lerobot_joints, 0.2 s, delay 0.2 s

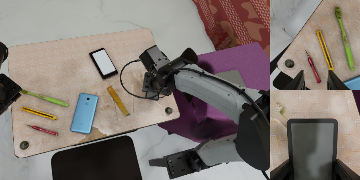R joints 21 92 55 -43 10 42, 296 -230 57, 23 -11 -97, -38 -92 1, 53. L joints -16 94 81 -73 -7 -56, 299 244 153, 9 10 -99, 65 -76 -1, 29. Camera 62 1 728, 33 -21 -92, -25 -96 14
{"right_j1.pos": 20.6, "right_j2.pos": 92.2, "right_j3.pos": 55.4, "right_j4.pos": -43.0, "right_j5.pos": 10.2, "right_j6.pos": 42.1, "right_grip.pos": 54, "left_j1.pos": -16.0, "left_j2.pos": 93.6, "left_j3.pos": 80.7, "left_j4.pos": -73.2, "left_j5.pos": -6.7, "left_j6.pos": -56.2, "left_grip.pos": 30}

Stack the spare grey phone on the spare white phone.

{"right_j1.pos": 24.9, "right_j2.pos": 104.7, "right_j3.pos": 75.4, "right_j4.pos": -49.5, "right_j5.pos": 8.4, "right_j6.pos": 33.3, "right_grip.pos": 43, "left_j1.pos": -16.0, "left_j2.pos": 93.6, "left_j3.pos": 80.7, "left_j4.pos": -73.2, "left_j5.pos": -6.7, "left_j6.pos": -56.2, "left_grip.pos": 30}
